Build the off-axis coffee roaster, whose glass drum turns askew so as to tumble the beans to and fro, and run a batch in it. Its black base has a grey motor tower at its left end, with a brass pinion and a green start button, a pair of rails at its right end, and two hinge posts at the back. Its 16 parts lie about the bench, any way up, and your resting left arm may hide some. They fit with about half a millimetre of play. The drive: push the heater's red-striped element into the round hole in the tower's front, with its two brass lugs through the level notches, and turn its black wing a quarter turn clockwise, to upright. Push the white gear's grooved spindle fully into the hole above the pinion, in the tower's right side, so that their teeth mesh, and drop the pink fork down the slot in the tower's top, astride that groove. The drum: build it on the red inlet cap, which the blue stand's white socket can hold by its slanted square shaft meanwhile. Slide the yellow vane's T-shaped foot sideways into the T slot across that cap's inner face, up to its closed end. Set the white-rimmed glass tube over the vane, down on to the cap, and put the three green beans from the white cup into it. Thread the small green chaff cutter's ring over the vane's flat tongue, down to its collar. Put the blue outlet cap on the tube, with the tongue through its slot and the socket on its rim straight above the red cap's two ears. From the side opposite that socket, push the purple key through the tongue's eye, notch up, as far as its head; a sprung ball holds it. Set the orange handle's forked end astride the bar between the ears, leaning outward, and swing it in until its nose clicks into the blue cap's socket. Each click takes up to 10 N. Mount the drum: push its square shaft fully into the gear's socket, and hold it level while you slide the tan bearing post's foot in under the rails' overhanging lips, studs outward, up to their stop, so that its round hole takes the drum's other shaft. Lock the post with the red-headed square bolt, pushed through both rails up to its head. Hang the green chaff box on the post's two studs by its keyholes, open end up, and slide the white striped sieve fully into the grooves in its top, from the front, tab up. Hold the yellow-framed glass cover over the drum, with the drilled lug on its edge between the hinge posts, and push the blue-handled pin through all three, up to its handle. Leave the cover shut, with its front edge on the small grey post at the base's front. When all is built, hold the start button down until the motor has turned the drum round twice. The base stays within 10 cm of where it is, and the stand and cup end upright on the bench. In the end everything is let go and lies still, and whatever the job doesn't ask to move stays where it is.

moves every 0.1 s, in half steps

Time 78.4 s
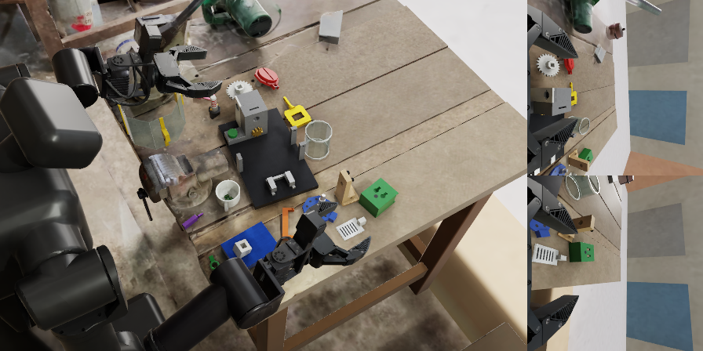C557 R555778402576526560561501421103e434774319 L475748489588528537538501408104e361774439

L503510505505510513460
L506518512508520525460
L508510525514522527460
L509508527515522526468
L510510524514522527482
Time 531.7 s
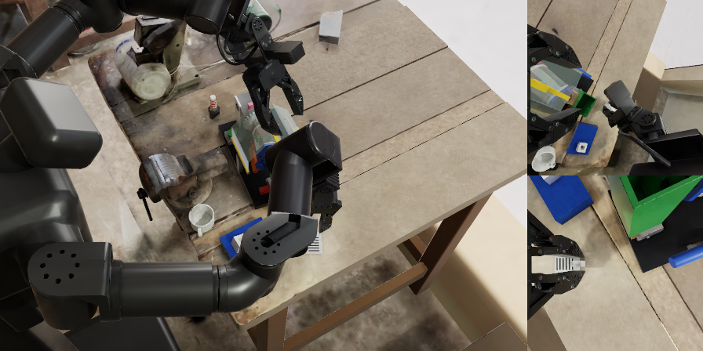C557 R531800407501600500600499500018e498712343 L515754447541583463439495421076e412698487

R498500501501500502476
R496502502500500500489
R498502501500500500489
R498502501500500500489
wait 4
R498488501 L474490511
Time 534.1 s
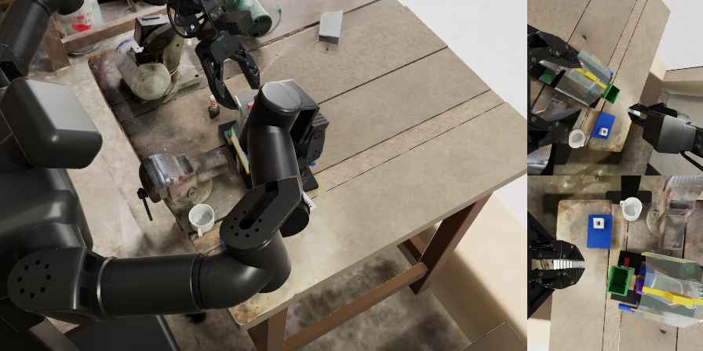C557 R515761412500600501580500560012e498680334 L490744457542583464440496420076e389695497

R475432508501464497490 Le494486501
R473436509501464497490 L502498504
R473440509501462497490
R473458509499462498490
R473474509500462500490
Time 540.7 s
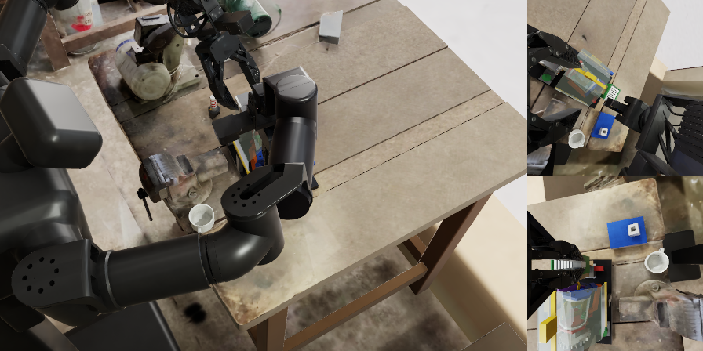C557 R505768429500600501461499592012e497690349 L490744458543583464440497420076e388692497

R507498505
R504498503
hold
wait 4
R503500501500500500517
R503500501500500500517
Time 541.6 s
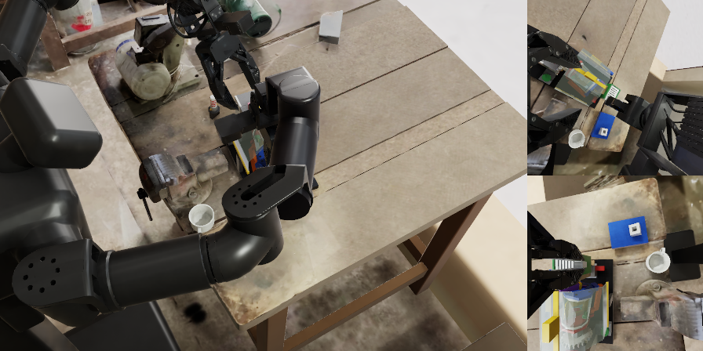C557 R506768430501600501462499592018e497691350 L490744458543583464440497420076e388692497

R500500500500500500514
R494500501498498501505
R494500501
R493500499
R495500498
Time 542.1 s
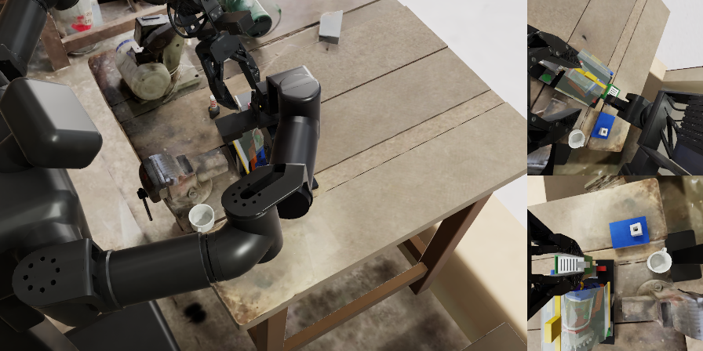C557 R506768430501600501461500592027e497691350 L490744458543583464440497420076e388692497

R495500498
R495500498
R495500498
R495500498
R495500498
R497500499
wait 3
R491502496
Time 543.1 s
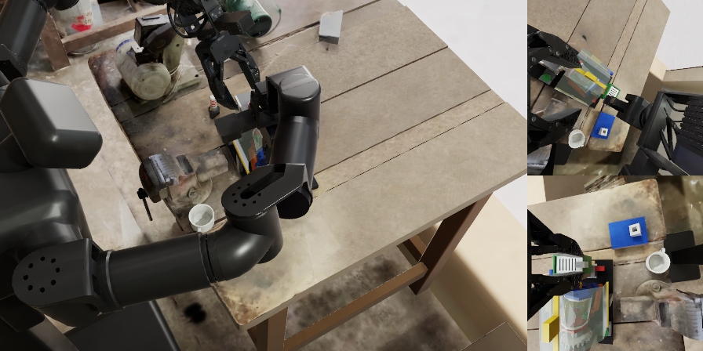C557 R505768430500600500461500592027e497691350 L490744458543583464440497420076e388692497

R480504492
R477502489
R478502488
R478502488
R479502490
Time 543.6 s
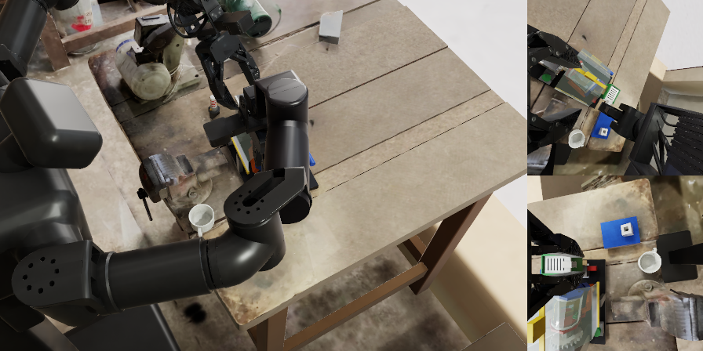C557 R500769428500600500461500592027e498690347 L490744458543583464440497420076e388692497

R487500493
R496500496502500499473
R501500497502500499473
R502500499499500498482
hold
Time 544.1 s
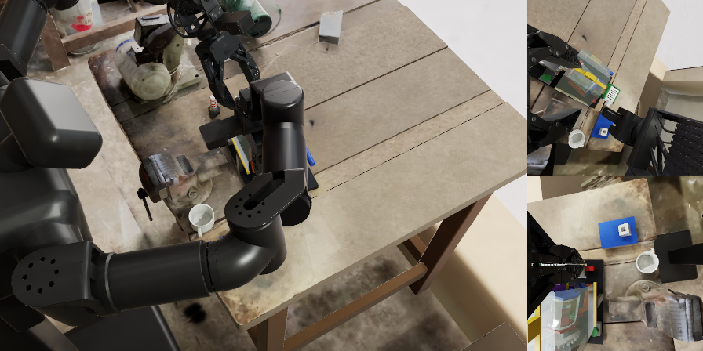C557 R498769427500600501461499592000e498689345 L490744458543583464440497420076e388692497

hold
hold
hold
R504500500
R505500502
R505500502
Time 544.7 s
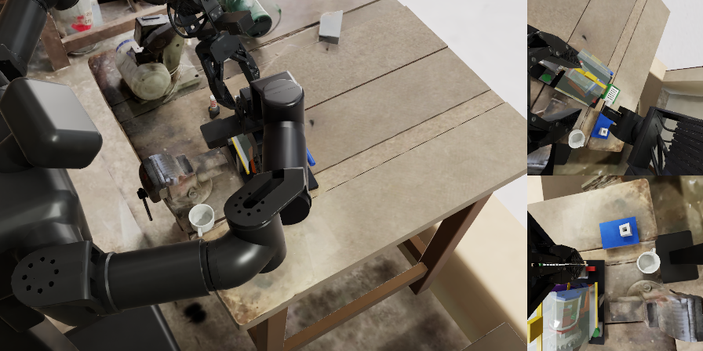C557 R499769427501600501461500592000e498689345 L490744458543583464440497420076e388692497

R504500503
R503502501
R503502501
hold
R503502501
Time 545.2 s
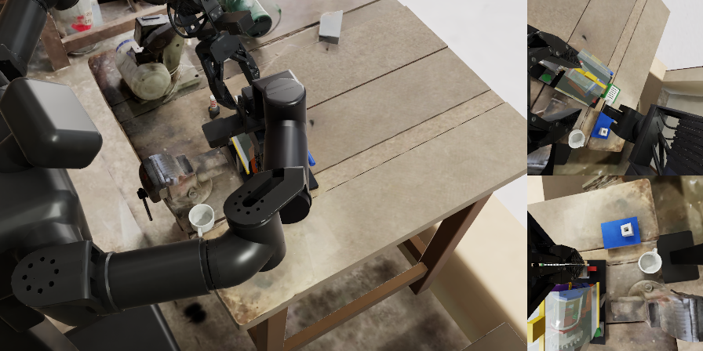C557 R500768427501600501461500592000e498689346 L490744458543583464440497420076e388692497

hold
hold
hold
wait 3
R499500498e503510496
R497500499e502510495
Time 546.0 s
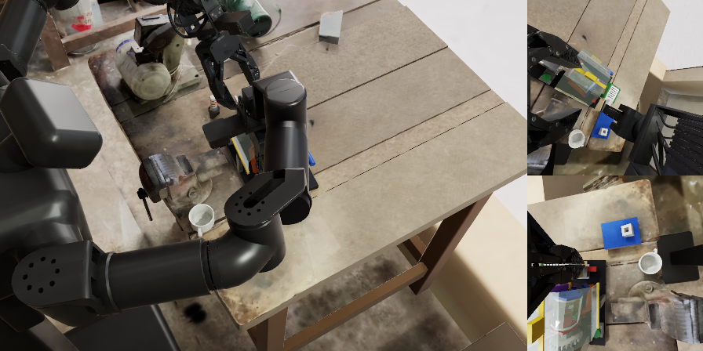C557 R500769427501600500461500592000e498690346 L490744458543583464440497420076e388692497

R496500500
R496498500
R495498498
R495498498
R493498499
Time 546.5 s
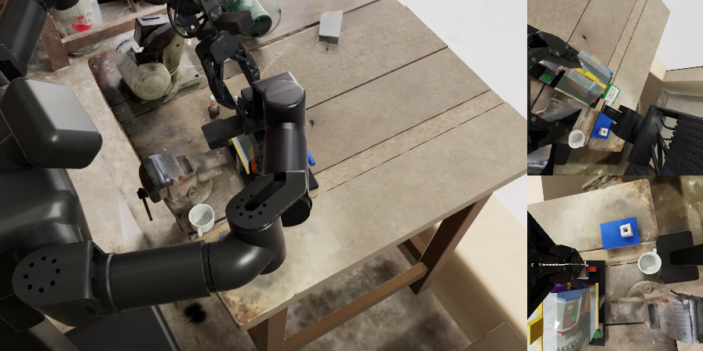C557 R499769427501600500461500592000e498691345 L490744458543583464440497420076e388692497

R493498499
R496498500
R498496501
R496496502
R496496502
R498496501
R498496501
R498496501
R496496502
R496496502
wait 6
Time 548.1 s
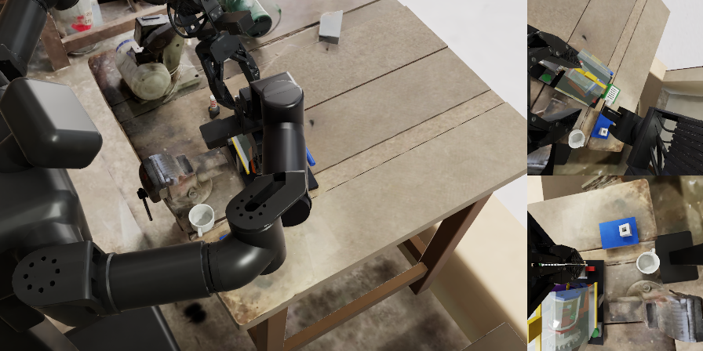C557 R498769427501600500461500592000e498690345 L490744458543583464440497420076e386692498

R491486496 L489514510502486490462
R480474492 L479528520502472481462
R487450497504504504500 L466540526500470482471
R496432502508508507500 L466542526501472484489
R505450502506508504500 L474530515500482491500
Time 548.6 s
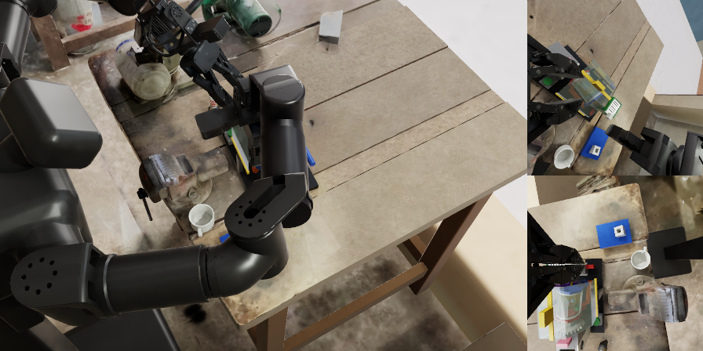C557 R496759426497600504465496593000e498687341 L486750463561576478459506409039e372699500

R515454508506508504500 L478526509499486494500
R524446512509512509500 L483522511501484488500
R533432517513516509500 L476528514499482489500
R523456511510512506500 L479524508499488494500
R523456511508510507500 L480524510499486494500
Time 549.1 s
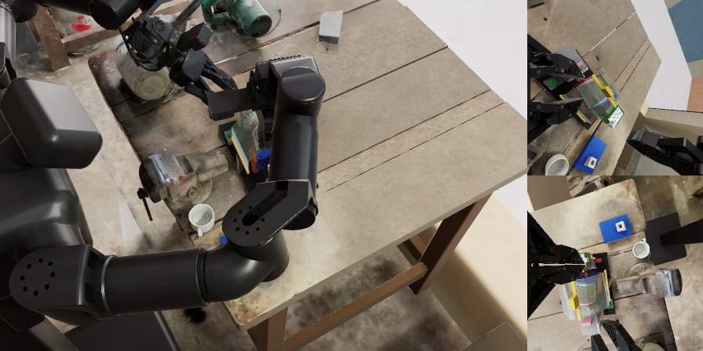C557 R500747429492599511474487596000e498684339 L483754466570570486471509405039e361702500

R527444513509512509500 L481524512500482491500
R531432518512516510500 L475532513500482491500
R522454512510510506500 L480524505499488494500
R513484504504504503500 L475530513500482491500
L472534521501474484500
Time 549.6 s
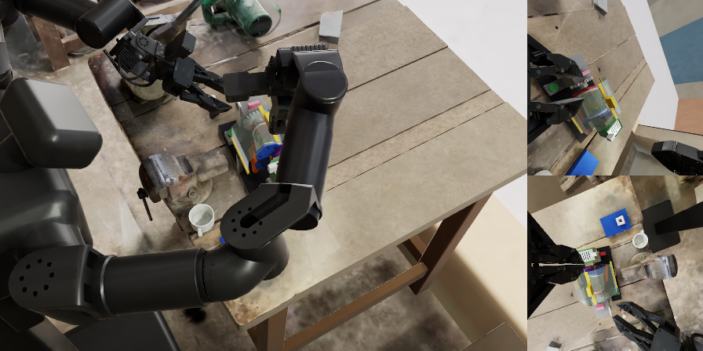C557 R506736431487597519483479596000e498682338 L479758471580560501491513401039e351704498

L461552520499470485500
Re497486499 L460554518499470485500
Re496486500 L459554516499472485500
R504500498 L458554515499470485500
L458556515497470486500
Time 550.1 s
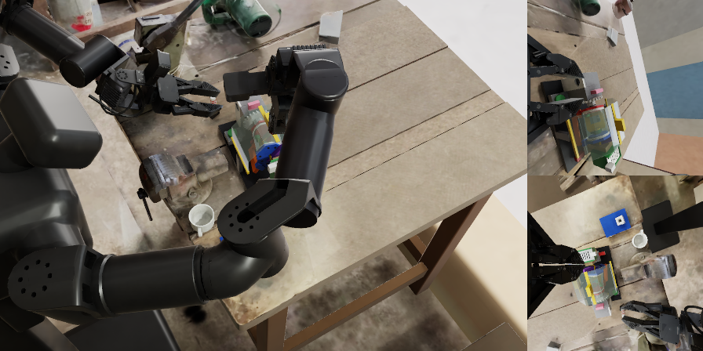C557 R505736431486597519483479596000e498681339 L471767478586544526522514403039e343709495

L461558511497472486500
L463556516499472485500
L464556514497472486500
L464556514497470486500
L466554513499472485500
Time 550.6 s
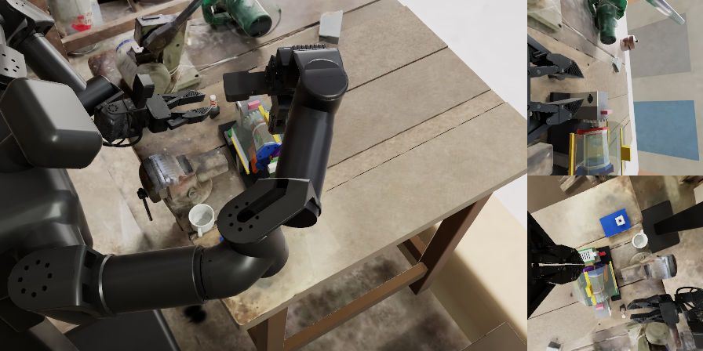C557 R505736431486597519483479596000e498681339 L464775484582530548548509413039e347718495

L470552511499474485500
Re496488497 L474546511498476487500e520566481
Re496486497 L482536505497484490500e511554481
L488532508499488494500
L499524512500490496500
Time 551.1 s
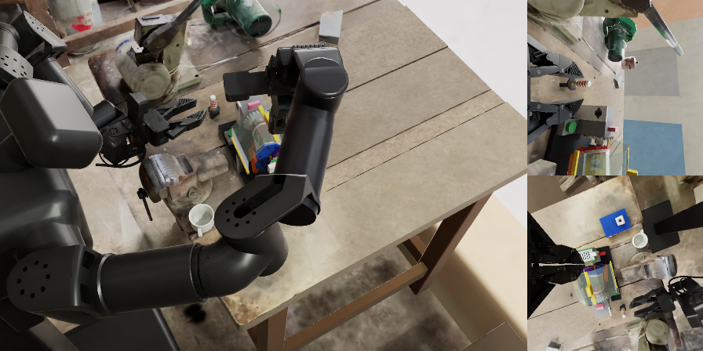C557 R505736431486597519483479596000e497679339 L458784489574520564565503424039e353731491

L505512511500494496500
L505510509500496496500
L504510512501494497500
L503510510501494497500
L505508509500494496500e496522488
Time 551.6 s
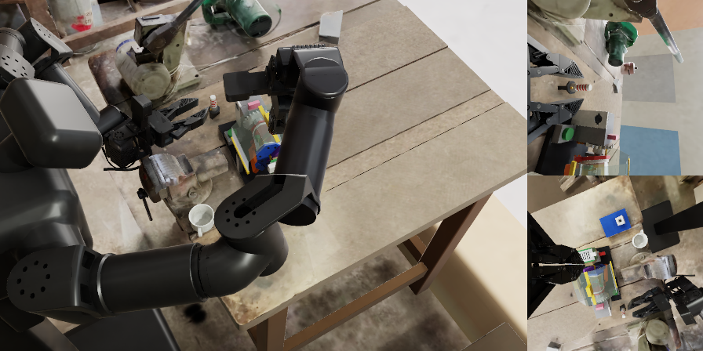C557 R505736431486597519483479596000e497679339 L459786492572517568569501427039e355735490

L502508508e491518487
L498510501
L497506499
hold
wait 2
L513502507
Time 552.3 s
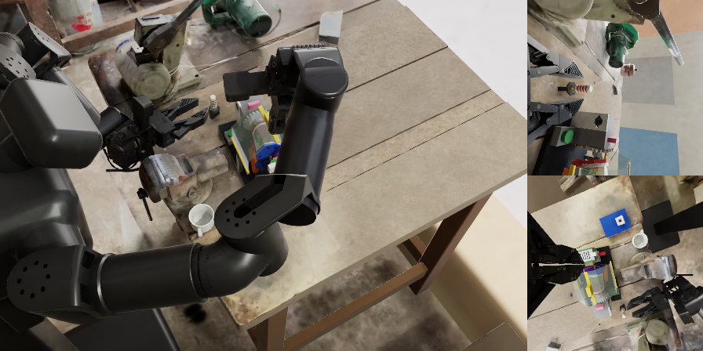C557 R505736431486597519483479596000e497679339 L460788493571517568569500428039e355737489

L522504516497498499500
L520502517
L518498513
L516500514
L515498512
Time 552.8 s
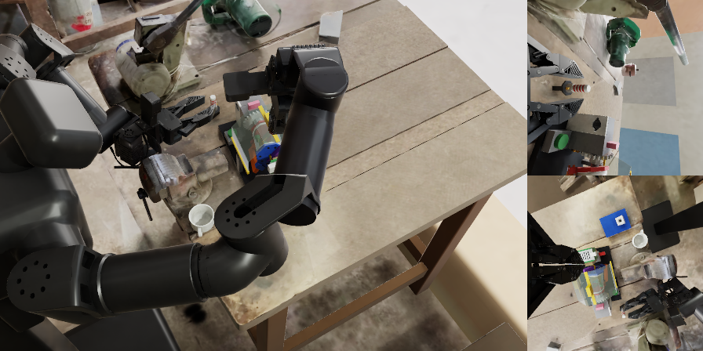C557 R505736431486597519483479596000e497679339 L463789496570517569570499429039e356738489

L513498512e493508495
L512498510e492508493
L505506511
L508508507
L507502505500500500462
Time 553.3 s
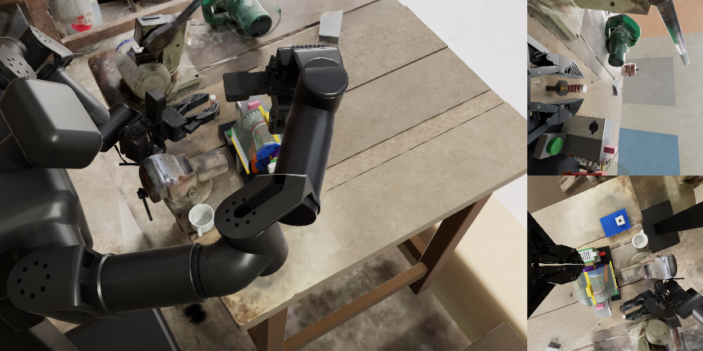C557 R505736431486597519483479596000e497679339 L466789498571517569570499429033e356739488

L504500503500500500462
L501498502500500500473
L501498502500500500485
L501498502500500500485
L502498499500500500485
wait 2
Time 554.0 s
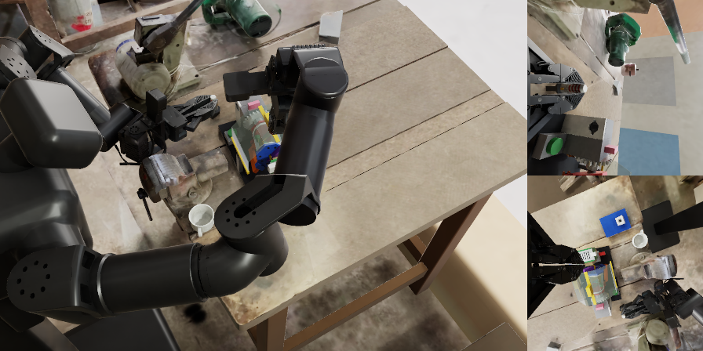C557 R505736431486597519483479596000e497679339 L466789499571517569570499428016e356739488

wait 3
L500484500
L500468500
L499454503494500505490
L501448502488500513490
L503458501484502517490
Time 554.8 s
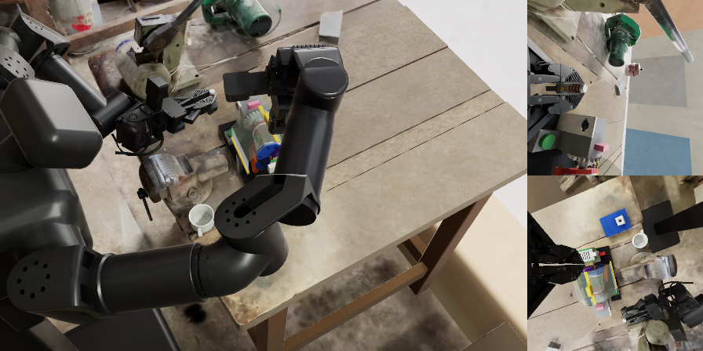C557 R505736431486597519483479596000e497679339 L466783498569528567570500428016e354732491

L503476501480502522490
L502488499479502524490
L504486500478502522490
L504488500478502522490
L505486502479502524490
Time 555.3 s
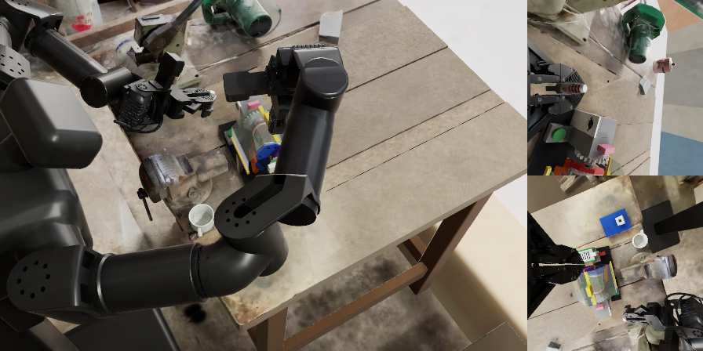C557 R505736431486597519483479596000e497679339 L465784496558559556569501427016e353722495

L507486501479502524490
L509484504480502522490e513486507
L508488507480502522490e518494504
L506494504478500522490
L505496502478500522490
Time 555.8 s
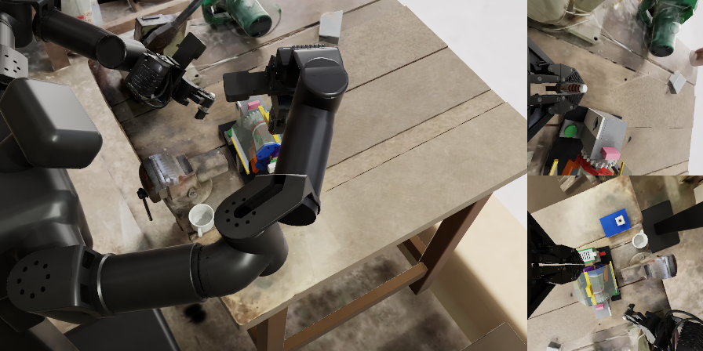C557 R505736431486597519483479596000e497679339 L464784495542582539567501426016e358718497

L510492502478500522490
L509492504479500524490
L511492504478500522490
L510494502476500523490
L509496500477500525490
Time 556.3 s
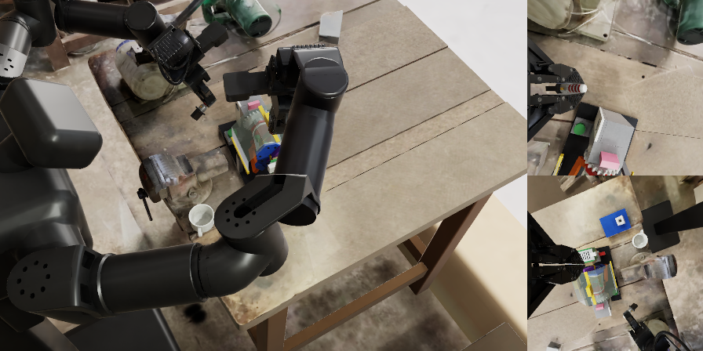C557 R505736431486597519483479596000e497679339 L463785494520596519566501425016e370718498

L509498500477500525490
L508500498477502525490e569478499
L506500499477500525490e572472497
L506496504479500524490
L508502503479500524490
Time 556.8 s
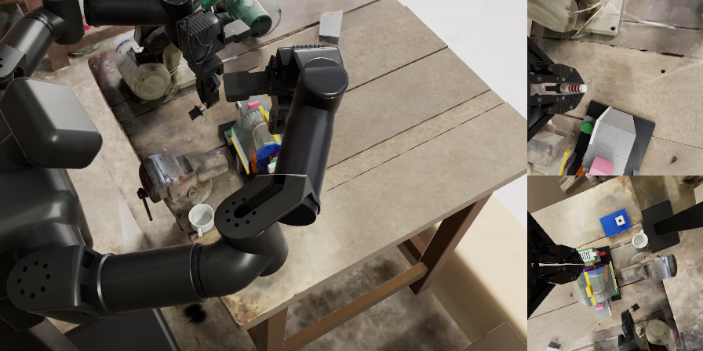C557 R505736431486597519483479596000e497679339 L463786492496600496564500423016e387716496

L506514499478500527490
L505526502488500517490
L506530508
L503530501e513488495
L499530498e513484498
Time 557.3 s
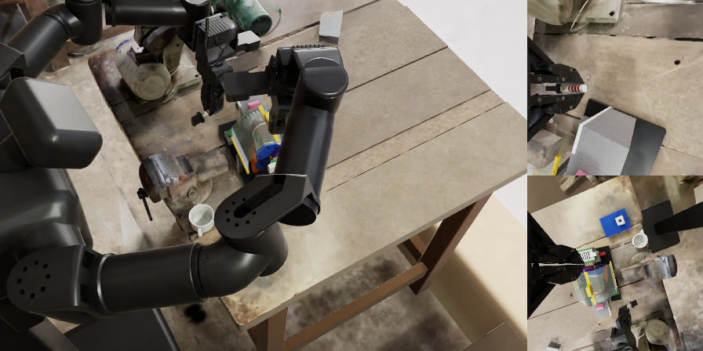C557 R505736431486597519483479596000e497679339 L464793491486598488564499423016e399713493

L499518507
L500514504
L500516500
L497518499e510492497
L499518498e512490496
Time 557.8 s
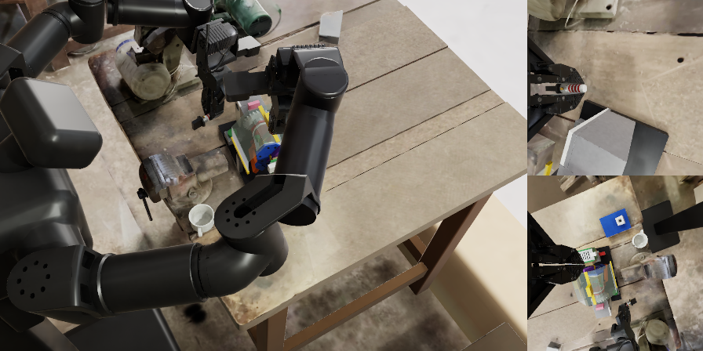C557 R505736431486597519483479596000e497679339 L464797491486598488564499423016e400712492

L499512507
L502506504
hold
hold
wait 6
L500506500497500499490
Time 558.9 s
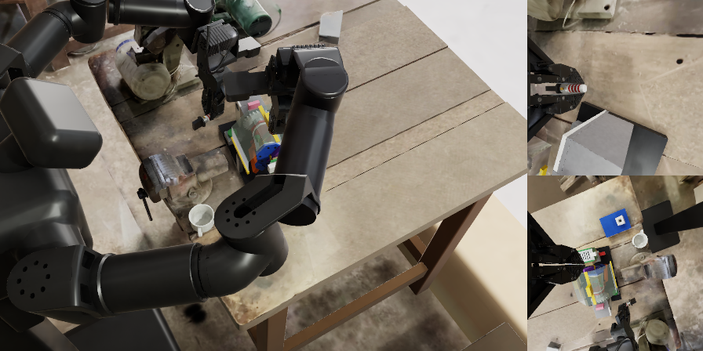C557 R505736431486597519483479596000e497679339 L464798492486598488564500423016e401711492

L500512500495502498490
L498512501
L500512500
L502512499496500497490
L501506497
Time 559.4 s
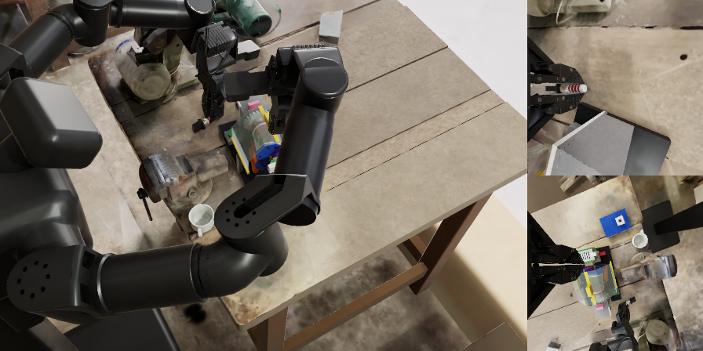C557 R505736431486597519483479596000e497679339 L463801492487598486563497423016e402713491

hold
hold
hold
L501500502500500500514
L500500500500500500514
L500500500500500500512
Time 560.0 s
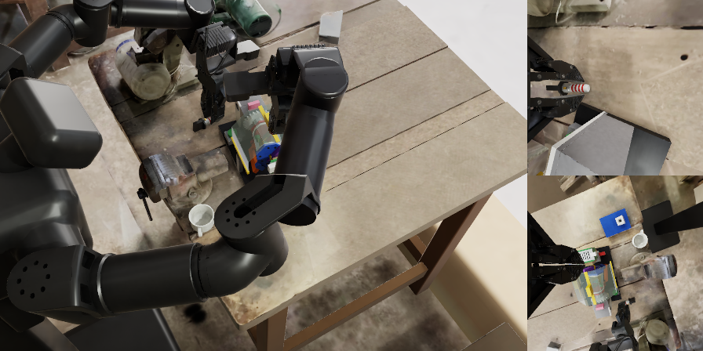C557 R505736431486597519483479596000e497679339 L463801492488598485563496423026e402713491

L500500500500500500505
hold
hold
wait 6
L504484503
L504468504
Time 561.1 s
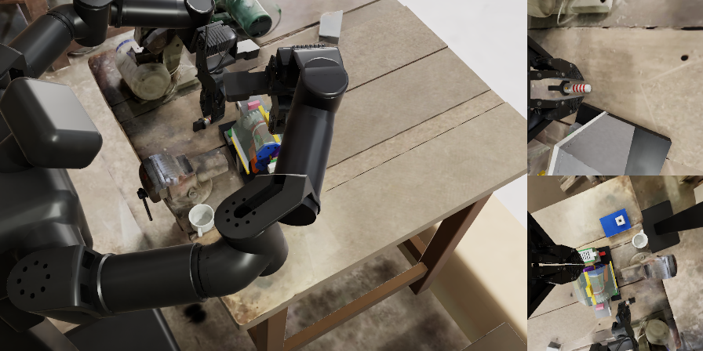C557 R505736431486597519483479596000e497679339 L463800492487598485563496423028e400712492

L504452504507500492500
L500446504514500484500
L492458497519500475500
L487476491523500470500
L478488484523500470500
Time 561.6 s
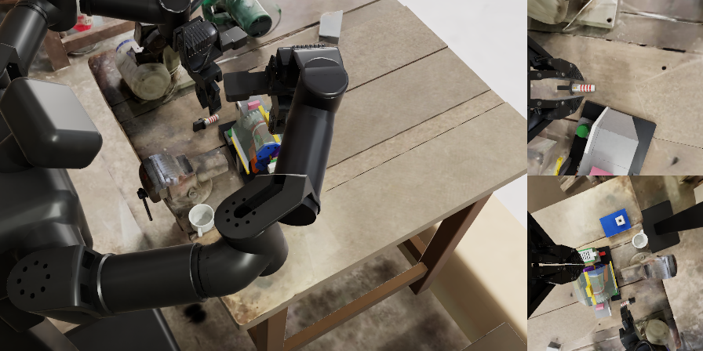C557 R505736431486597519483479596000e497679339 L463791492506600501564498423028e382708498

L475496481521500471500
L474498480521502471500
L473498478521502471500
L472500476521500471500
L472502476522500473500
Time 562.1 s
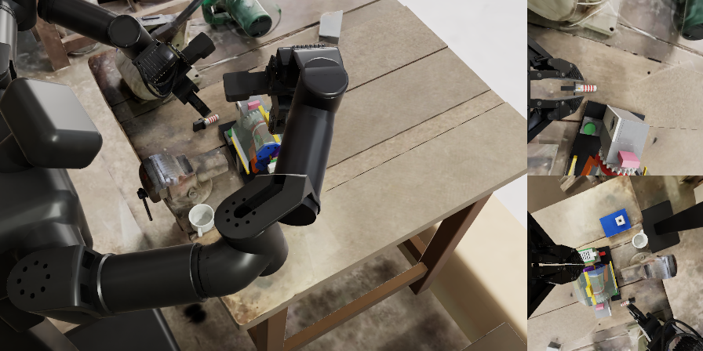C557 R505736431486597519483479596000e497679339 L459790489533591524563497422028e360709499

L471506474520500474500
L471510474520500474500
L469516473521500476500
L468520472520500477500
L467526470519502475500
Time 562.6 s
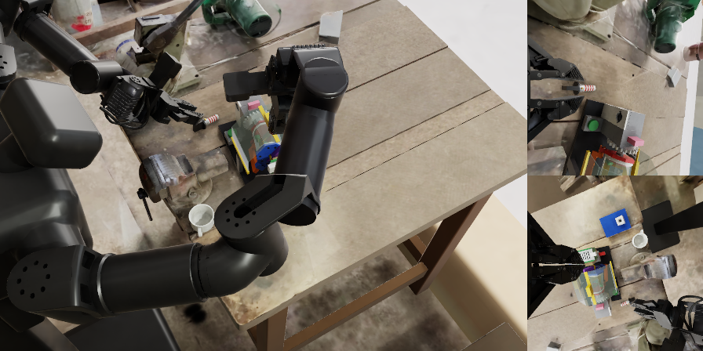C557 R505736431486597519483479596000e497679339 L455789486556571543562498422028e350713496

L466530472520500477500
L463534472519500479500
L469534469518500478500
L468536472520500477500
L469536471520502477500
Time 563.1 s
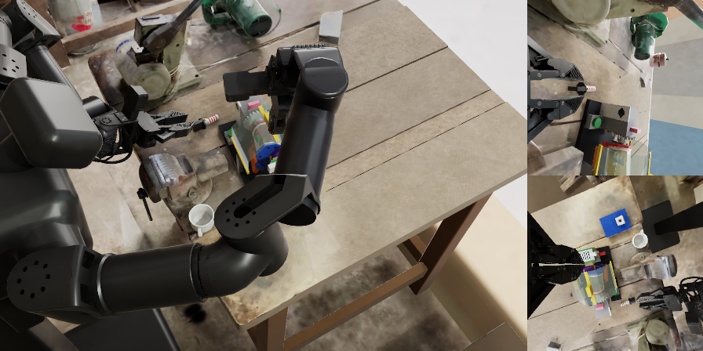C557 R505736431486597519483479596000e497679339 L450792482571543556563499422028e350723494

L471534474518500478500
L478530478515500481500e507564474
L486526480512502487500e496552475
L490524494509500491500
L500518500507500492500
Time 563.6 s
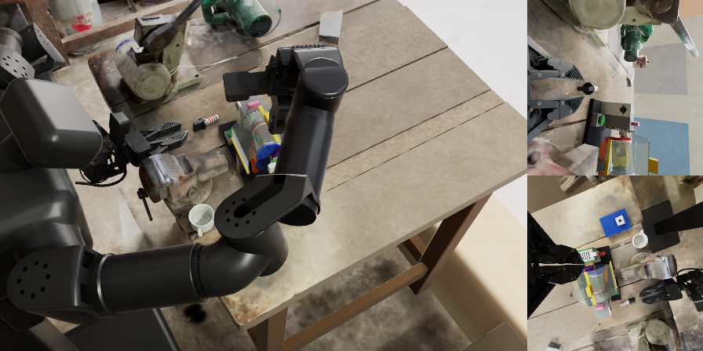C557 R505736431486597519483479596000e497679339 L446797479576524560562500422028e353736489

L509512504507500492500
L511508504506500490500
L509508504504500491500e493528481
L504506500e487518487
L495508498
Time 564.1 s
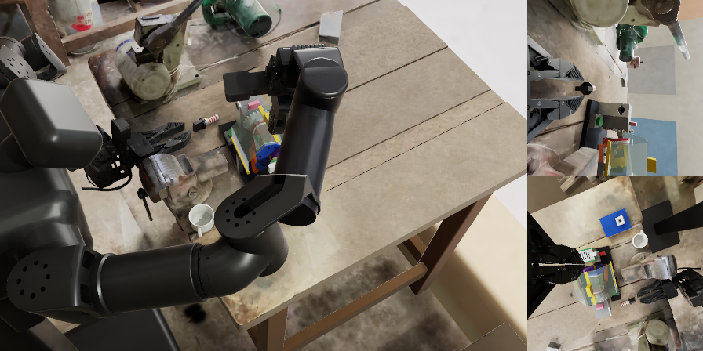C557 R505736431486597519483479596000e497679339 L448798480577517561562499422028e353741486

L498502496
hold
hold
L515502508
L526504516502500499500
L525500519
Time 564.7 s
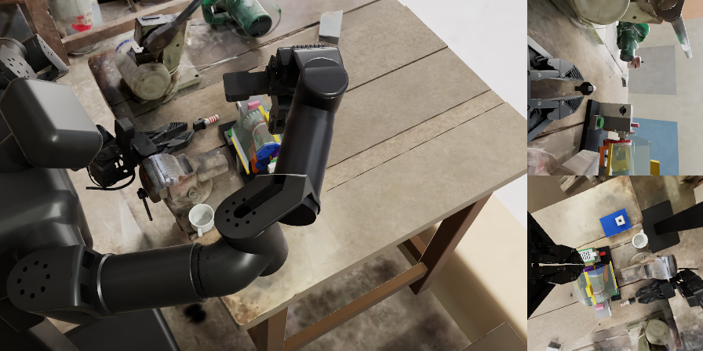C557 R505736431486597519483479596000e497679339 L450799482577517561562500422028e354741486

L523500515
L520500512e492508493
L519498511e488510490
L507506510
L503506505
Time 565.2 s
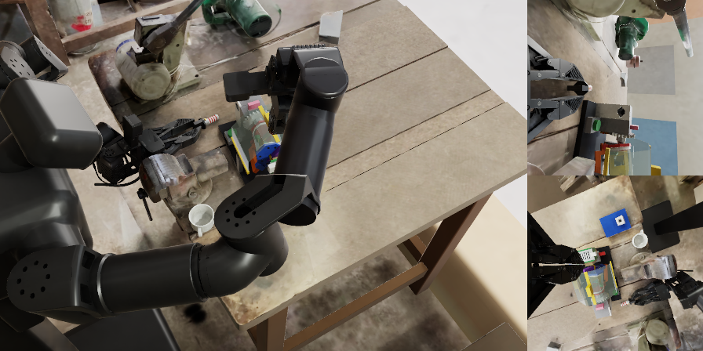C557 R505736431486597519483479596000e497679339 L454799485577516561562500422028e353742485

L507502505
L510502506
L513502509
L513500507
L506498504502500499472e493506495
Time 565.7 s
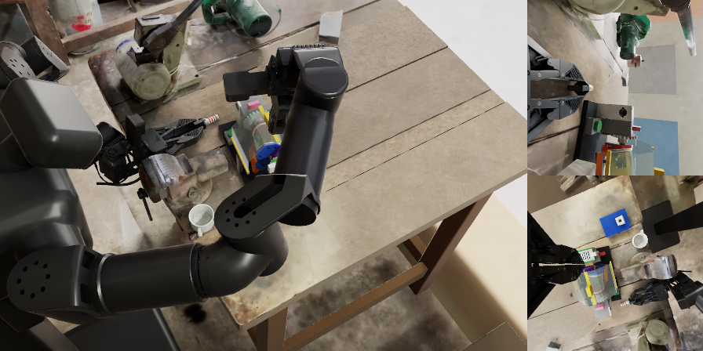C557 R505736431486597519483479596000e497679339 L456801485577517561562500421024e354743485

L507496505502500499472e493506495
L505496506502498499481
L505494509502498499491
L505494506500498500491
L505494506500500500491
